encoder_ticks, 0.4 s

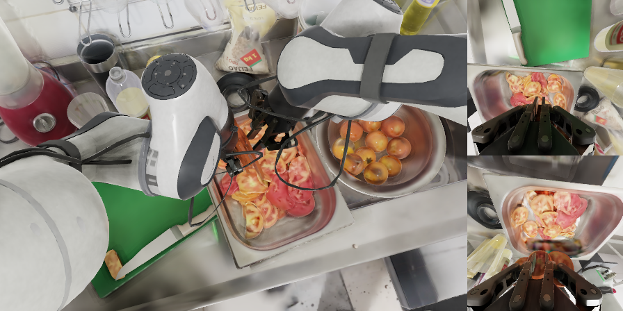R joints -26 10 44 -132 35 136 70, 474 -58 169, -12 48 -87, -98 -20 2, 25. L joints 16 15 -46 -132 0 151 -130, 465 -4 146, 4 -21 -98, 98 18 0, 12. Camera 202 58 870, 34 -9 -94, -25 -97 0
1753,2166,2550,544,2445,3599,2839,25,2225,2219,1528,543,2052,3765,571,12

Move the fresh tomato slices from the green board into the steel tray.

1743,2171,2538,479,2470,3676,2789,24,2108,2324,1604,586,2141,3842,486,12
